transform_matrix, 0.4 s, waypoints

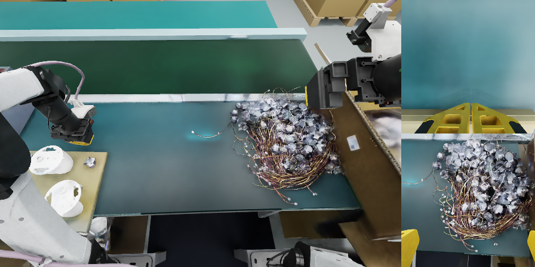R 281 -259 306, 46 3 -89, 3 -100 -2, 94. L 354 369 29, -7 -1 -100, -4 -100 1, 0. Camera 59 6 551, 52 -2 -85, -3 -100 1
right matrix: 0.885 0.028 0.464 0.281 0.017 -0.999 0.027 -0.259 0.465 -0.016 -0.885 0.306; gripper: 0.094
left matrix: 0.997 -0.038 -0.068 0.354 -0.039 -0.999 -0.006 0.369 -0.068 0.009 -0.998 0.029; gripper: 0.000

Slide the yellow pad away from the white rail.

right matrix: 0.885 0.028 0.465 0.281 0.017 -0.999 0.027 -0.259 0.465 -0.016 -0.885 0.306
left matrix: 0.986 -0.054 -0.161 0.309 -0.053 -0.999 0.010 0.393 -0.161 -0.002 -0.987 0.011
